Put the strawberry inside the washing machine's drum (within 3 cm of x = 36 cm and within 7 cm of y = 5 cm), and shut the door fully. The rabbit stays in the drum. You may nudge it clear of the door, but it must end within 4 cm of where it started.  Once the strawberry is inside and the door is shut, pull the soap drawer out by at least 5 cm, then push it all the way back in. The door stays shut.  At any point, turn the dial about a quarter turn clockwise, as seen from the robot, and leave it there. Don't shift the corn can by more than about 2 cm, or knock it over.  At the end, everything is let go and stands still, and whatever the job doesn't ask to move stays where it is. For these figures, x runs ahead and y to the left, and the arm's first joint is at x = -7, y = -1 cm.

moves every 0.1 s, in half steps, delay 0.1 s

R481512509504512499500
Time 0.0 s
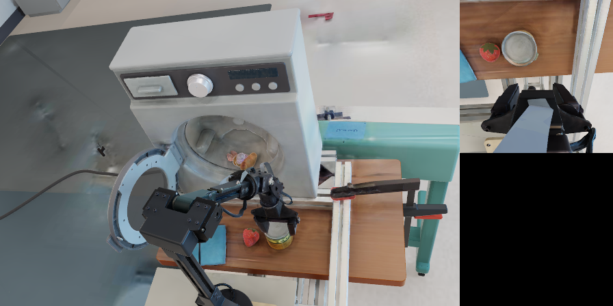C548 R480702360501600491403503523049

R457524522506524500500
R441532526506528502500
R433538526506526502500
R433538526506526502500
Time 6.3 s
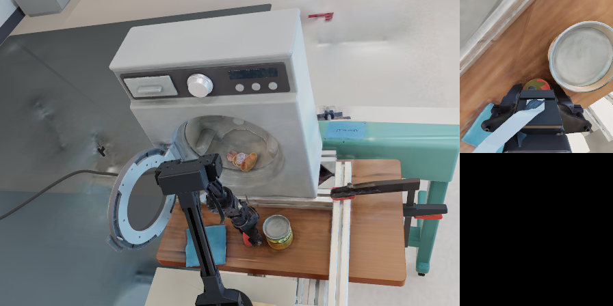C548 R457730374502599511439493579038

R500444494500500500504
R499414504505494497500
R500396508510486494500
R499408518515476491500
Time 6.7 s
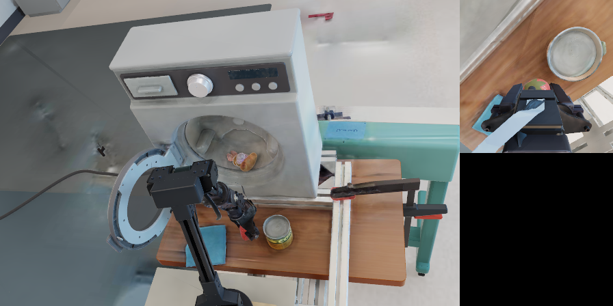C548 R458717374503599512438492578038

R502428525517468490500
R502448525515466490500
R501456527518466488500
R501460527516466488500
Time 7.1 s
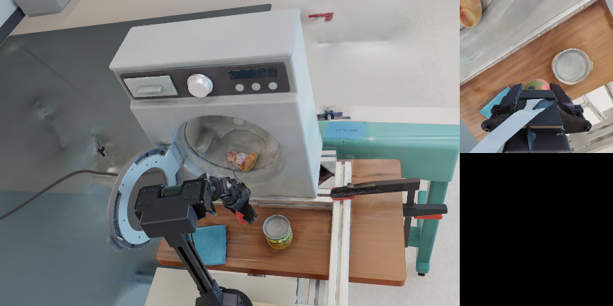C548 R459706378507597522422492562038

R501460529516464488500
R500460531518464488500
R501462529518466488500
R500460531518468488500
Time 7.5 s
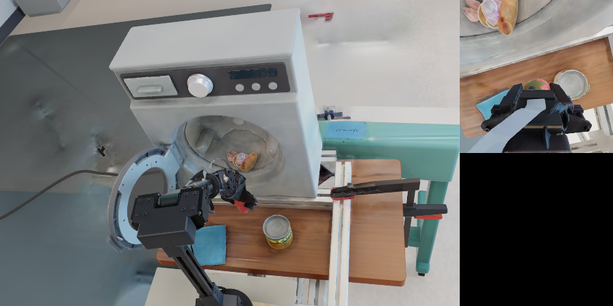C548 R460700383508594533408494540038

R502460532517468490500
R502460532517468490500
R503460530517470490500
R504472518512484495500
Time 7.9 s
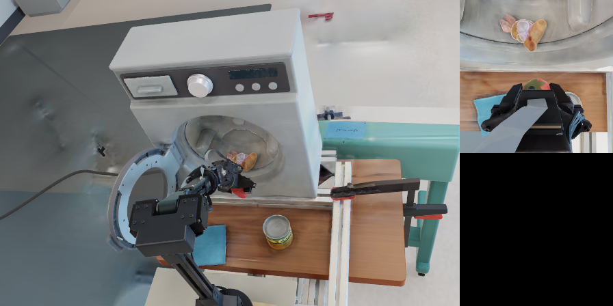C548 R460694388506590543401500513038

R502486507506498500500
R501492502
R499492502
R499492502
R499492502
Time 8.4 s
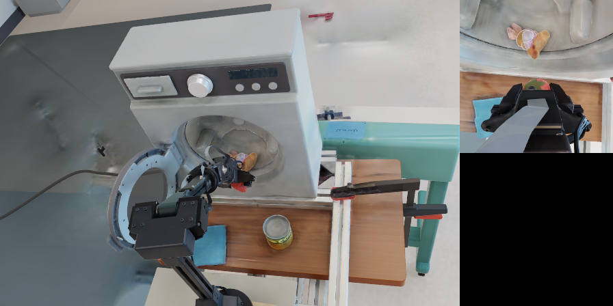C548 R460693389506589546401501512038

R499496502
hold
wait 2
R503498530506500500500
R506498557511500499500
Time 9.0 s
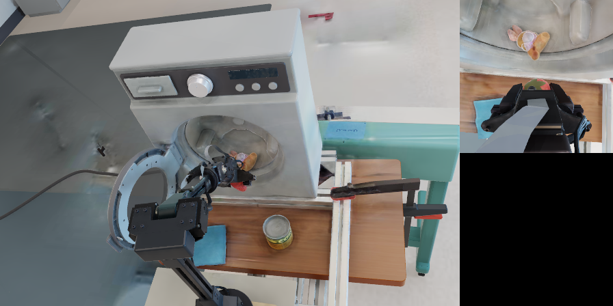C548 R460691391506587549401500512038

R508502572511502499500
R506512570509500498500
R505512566509500498500
R506512564507502498500
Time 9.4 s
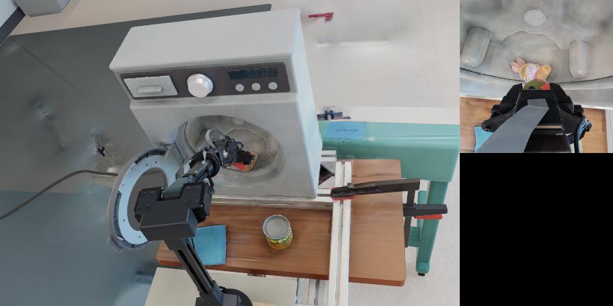C548 R461689406506581558401499512038

R507510568509500498500
R504512547
R504520538502500499500
R503522542504502499500
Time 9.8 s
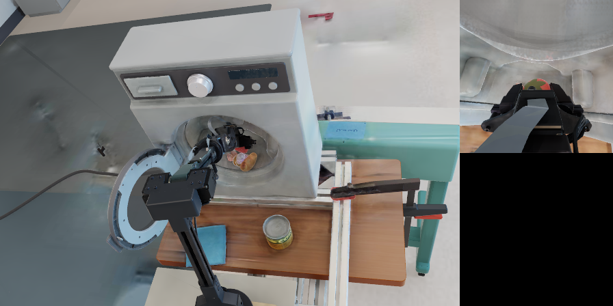C548 R462689417507577563401500512038

R503522530
R502530517499500498500
R501534513
R499532510
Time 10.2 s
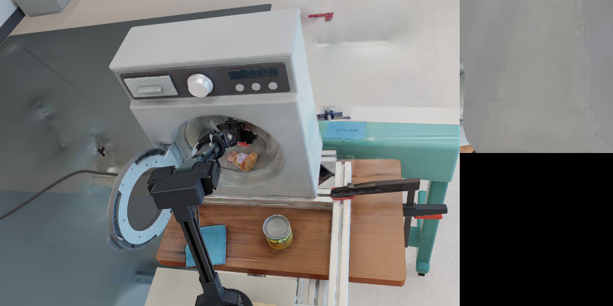C548 R463693423508576565401500513038

R498530506
R499526504
R499528502
R498524501
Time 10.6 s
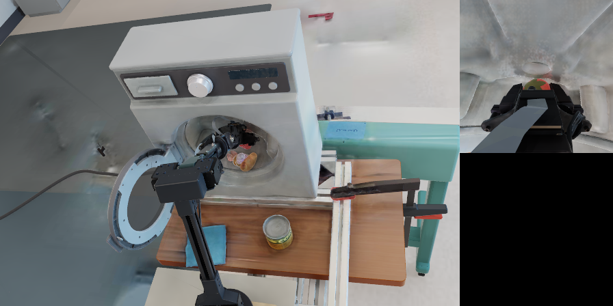C548 R463696424508576565401500513038

R498522501
R498522501
R498524501
R498520499
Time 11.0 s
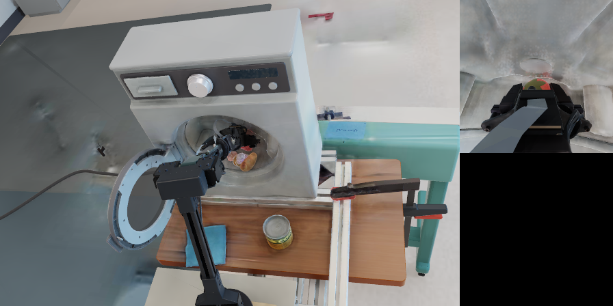C548 R463699424508576564401500513038

R498514499
R498510499
R498510499
R498510499
R499512498
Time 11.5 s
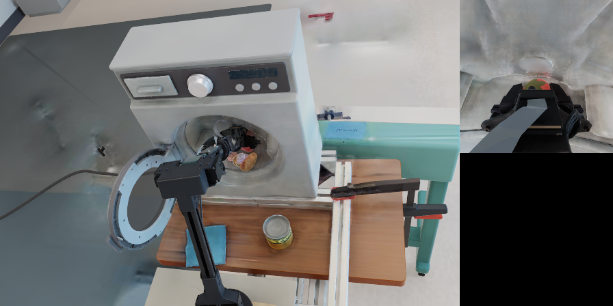C548 R463700424508576564401500513038

R498506499
R498504499
hold
hold
